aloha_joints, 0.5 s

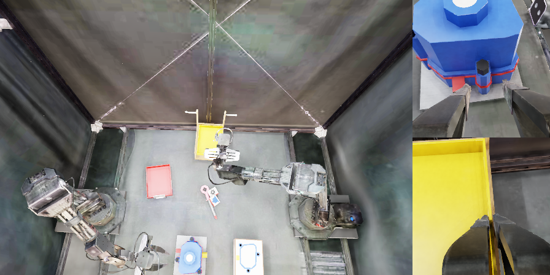R joints -17 24 8 -65 63 112, 300 -63 109, 82 -5 -57, -5 -100 1, 2. L joints -52 -4 58 102 40 -135, -186 156 104, -8 -84 -54, -100 10 -1, 28. Camera -167 16 1135, 44 0 -90, 2 -100 1
[-0.913, -0.076, 1.013, 1.774, 0.698, -2.357, 0.37, -0.289, 0.427, 0.139, -1.138, 1.103, 1.951, 0.03]

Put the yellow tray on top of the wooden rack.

[-0.913, -0.076, 1.013, 1.774, 0.698, -2.357, 0.35, -0.312, 0.437, 0.116, -1.120, 1.082, 1.924, 0.00]
